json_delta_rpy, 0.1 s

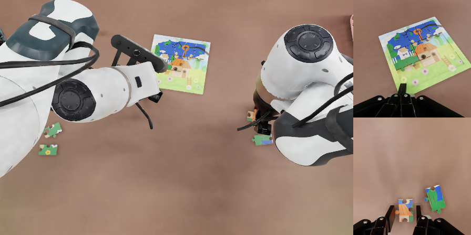R 302 -219 21, 4 0 -100, -99 15 -4, 38. L 385 47 20, 49 -27 -83, -53 -85 -4, 0. Camera -4 -24 866, 33 0 -94, 3 -100 1

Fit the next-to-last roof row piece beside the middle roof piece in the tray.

{"right": {"position": {"x": -0.1, "y": -0.2, "z": -0.3}, "grip": 0.43}}
